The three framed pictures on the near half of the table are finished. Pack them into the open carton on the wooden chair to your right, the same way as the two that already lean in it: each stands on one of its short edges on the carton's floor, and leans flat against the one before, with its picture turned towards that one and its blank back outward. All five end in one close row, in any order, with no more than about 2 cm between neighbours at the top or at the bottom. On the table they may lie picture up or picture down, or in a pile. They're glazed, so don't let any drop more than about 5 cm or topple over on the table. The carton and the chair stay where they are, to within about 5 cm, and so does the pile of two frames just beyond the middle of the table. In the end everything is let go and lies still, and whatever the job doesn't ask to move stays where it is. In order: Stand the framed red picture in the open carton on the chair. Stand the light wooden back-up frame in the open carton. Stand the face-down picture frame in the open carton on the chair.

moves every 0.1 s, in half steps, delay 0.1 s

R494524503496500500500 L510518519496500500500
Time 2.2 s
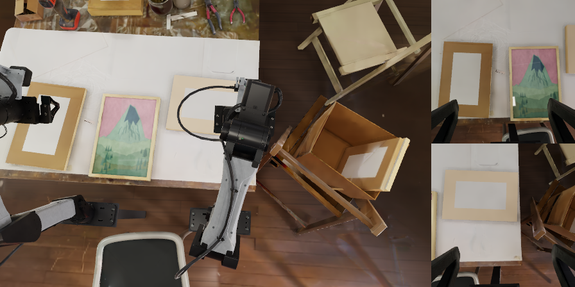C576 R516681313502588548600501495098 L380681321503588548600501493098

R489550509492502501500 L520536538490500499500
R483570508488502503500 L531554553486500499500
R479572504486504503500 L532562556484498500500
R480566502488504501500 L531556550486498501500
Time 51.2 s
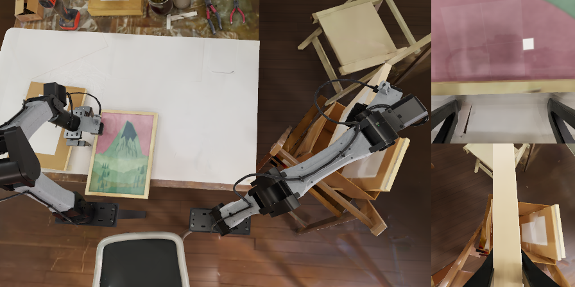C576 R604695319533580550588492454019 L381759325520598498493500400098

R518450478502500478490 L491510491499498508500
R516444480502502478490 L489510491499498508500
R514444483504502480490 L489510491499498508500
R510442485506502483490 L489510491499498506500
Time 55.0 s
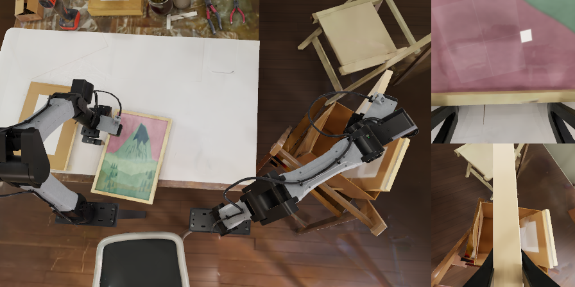C576 R608702316541575552587483455019 L396759326514599495482498402098

R504502498 L478500498
R504502500 L478498498501498506500
R504502500 L478498498501498508500
R504502500 L478500498501496510500
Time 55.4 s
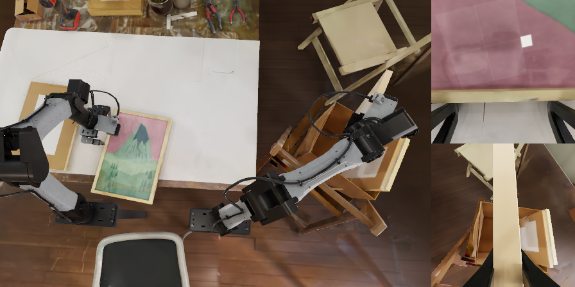C576 R608702316541575552587483455019 L395759326517598495482498402098

R504504498 L478498498501496510500
R502506498 L478498498501496510500
R502508498 L478498498501496510500
R502508500 L478498498501496510500
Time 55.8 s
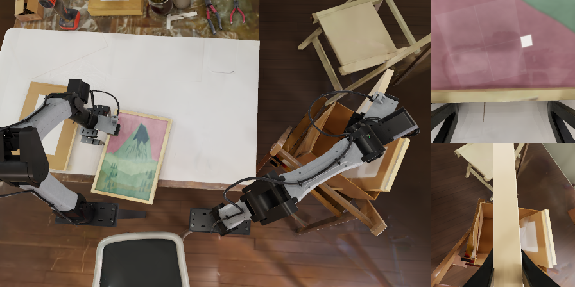C576 R608701316542574552587483455019 L395759326517598495481498402098

R504508500 L478498498501496510500
R504508500 L478498498501496510500
R502508500 L478498498501496510500
R502508500 L478498498501496510500
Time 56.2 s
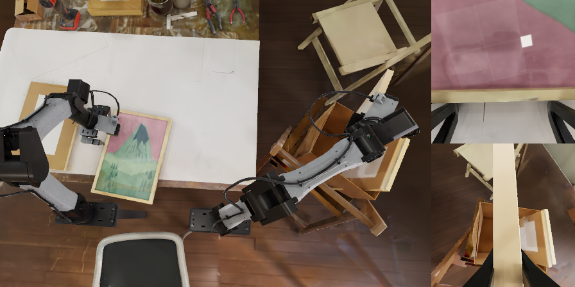C576 R608701316542575552587483454019 L395759326517598495481498402098

R502508500 L478498498501496510500
R497504494 L476482499505498509500
R493498489498502502490 L476466503511498507500
R491500487496502502490 L490468503511500507500
R490500483 L506468503511502507500
R494502485 L523474506509506507500
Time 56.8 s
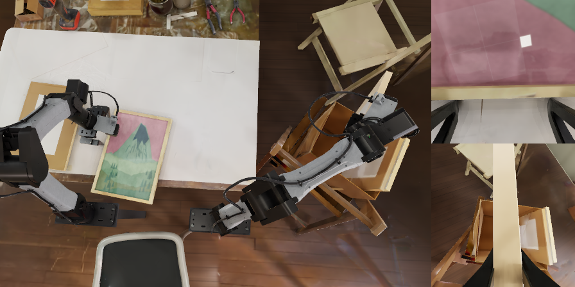C576 R608702315541576550587483454019 L395759325517598494482498402098

R495508487 L535482508507508507500
R497522486 L551482509508510505500
R500536484 L567482509508514501500
R498548478498502504490 L582482507508516497500
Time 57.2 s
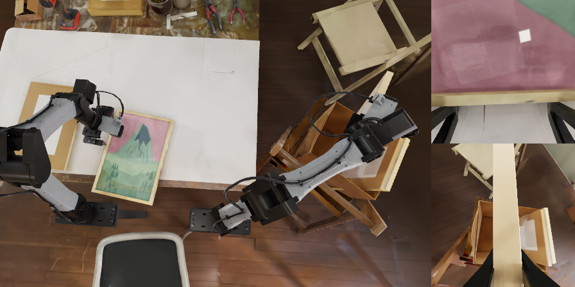C576 R609703315542575551587482454019 L399759325512599494478497403098

R502560478497502506490 L588484507507516495500
R508578477495502508490 L588484505507514493500
R513594473495502510490 L584484503505512490500
R500500500500500500490 L500500500500500500500
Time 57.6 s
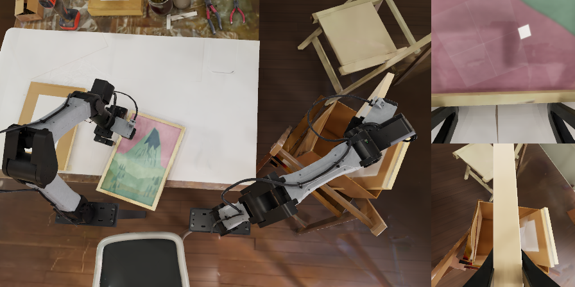C576 R610704315543572554587483453019 L408759325509599493469496405098

R500500500500500500490 L500500500500500500500
L494500499
R508514499 L496500500
R506516499 L496500500
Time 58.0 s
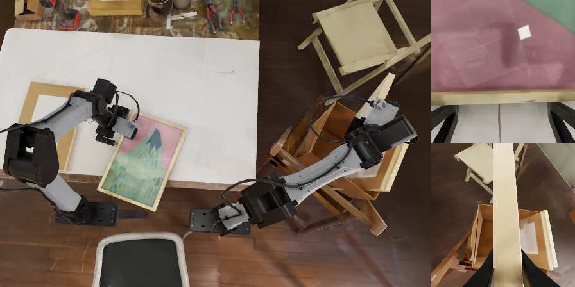C576 R609703314543572555587484453019 L409759325509599493468496405098

R506516499 L496500500
R506498501 L496488502504500496500
R502482500496500502490 L496478504507500491500
R500462500494502501490 L494476503505500486500
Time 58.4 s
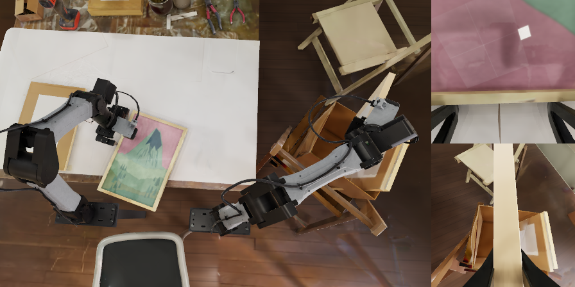C576 R610702315543571556587484453019 L409759325510599493468497405098

R496446498494502499490 L494474501506500485500
R485440494496500498490 L494474501508502485500
R478440496498498498490 L496472502508502485500
R474464495 L502470498508502485500
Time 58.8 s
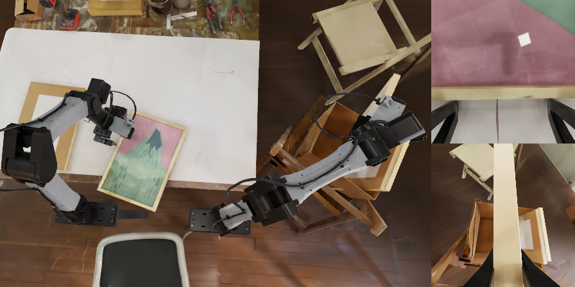C576 R611698313544574551586483452019 L408759325517598491468497405098

R476482495 L508468497508502485500
R478494498 L523468496507504489500
R478504498 L537470494507506491500
R472510495 L549474493507508491500
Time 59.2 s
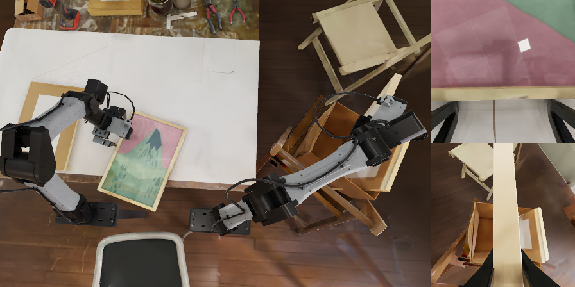C576 R611699313544574550586482451019 L409759324522597490467497406098

R472504495 L561478492505508490500
R472496495 L565474491507506491500
R472488495 L566470489507504489500
R475486493502496496490 L557470492507500489500
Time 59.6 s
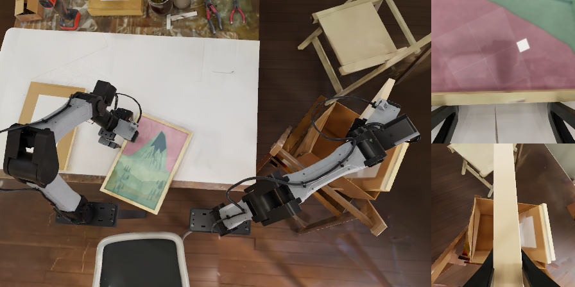C576 R611706313543576549586483452019 L415759322521597488462497408098

R475484493504496496490 L551468495509498487500
R475484493 L530462503509498487500
R475486491 L509454509507498487500
R475488491 L503430514509498487500
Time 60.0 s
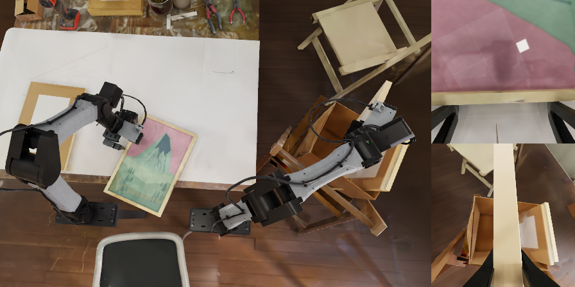C576 R611710313543575550586483452019 L418759320521597487461496408098

R477490492 L500408520511498487500
R479492492 L496392540519496488500
R479492492 L495388552525494491500
R479490490 L493396548525492491500
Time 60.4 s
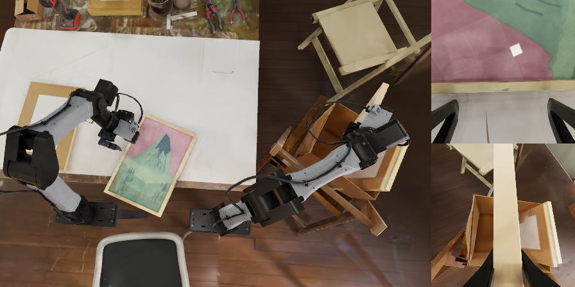C576 R611714313543575550586482452019 L416753318523596481463491408098

R479482490 L489418545525486493500
R479476490 L483434542523480494500
R479472490 L484442541521478496500
R481472490 L486444539521478496500
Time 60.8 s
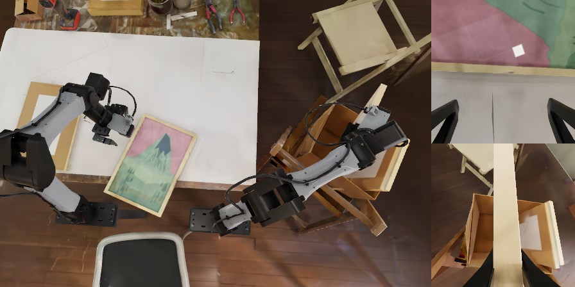C576 R611715313543575550586482452019 L413748322524596484469492405098

R481472490 L494446536521484496500
R479470490 L494446534520484498500
R483472490 L492446535522484498500
R487478493 L488446537522480498500
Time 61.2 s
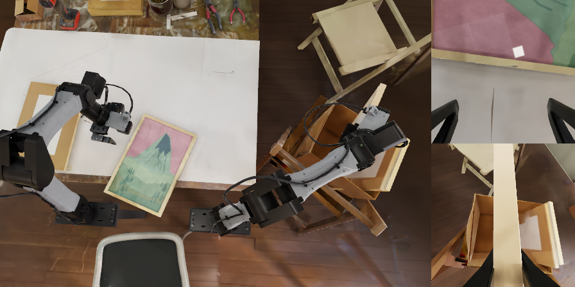C576 R610714312543574551587482453019 L411747323525596485476491403098

R492492497 L484446539522480498500
R496504500 L490446537522484498500
R498508502 L494446534522490498500
R498508502 L498446534524494499500
